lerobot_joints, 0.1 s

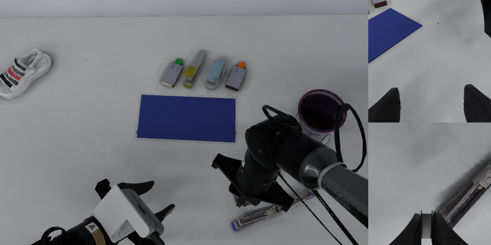R joints 34 102 -64 9 58 61, 245 -99 60, -9 9 -99, -55 -83 -3, 7. L joints -41 84 -16 15 -38 -11, 234 54 88, 57 -68 -46, -77 -64 0, 48. Camera 1 8 868, 44 0 -90, -1 -100 0
{"right_j1.pos": 33.7, "right_j2.pos": 101.8, "right_j3.pos": -63.9, "right_j4.pos": 8.7, "right_j5.pos": 58.0, "right_j6.pos": 61.3, "right_grip.pos": 8, "left_j1.pos": -41.0, "left_j2.pos": 84.5, "left_j3.pos": -16.0, "left_j4.pos": 15.4, "left_j5.pos": -38.2, "left_j6.pos": -10.6, "left_grip.pos": 54}

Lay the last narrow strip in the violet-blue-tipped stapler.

{"right_j1.pos": 34.2, "right_j2.pos": 99.8, "right_j3.pos": -60.1, "right_j4.pos": 11.1, "right_j5.pos": 55.4, "right_j6.pos": 73.1, "right_grip.pos": 3, "left_j1.pos": -41.0, "left_j2.pos": 84.5, "left_j3.pos": -16.0, "left_j4.pos": 15.4, "left_j5.pos": -38.2, "left_j6.pos": -10.6, "left_grip.pos": 55}
